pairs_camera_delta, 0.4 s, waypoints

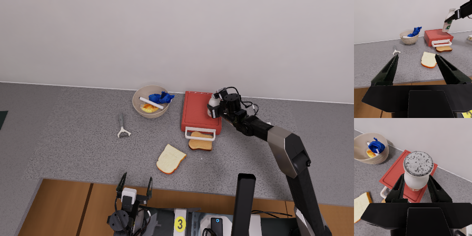R 172 -64 1009, -34 -39 86, 92 -34 21, 51. L -147 228 821, 15 -78 61, 99 16 -3, 95. Camera 1002, -1 -53 -85

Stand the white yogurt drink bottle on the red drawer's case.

R: position x=-22 y=+4 z=+29 rotation rx=+0.3 ry=-0.6 rz=-0.5 grip=-11
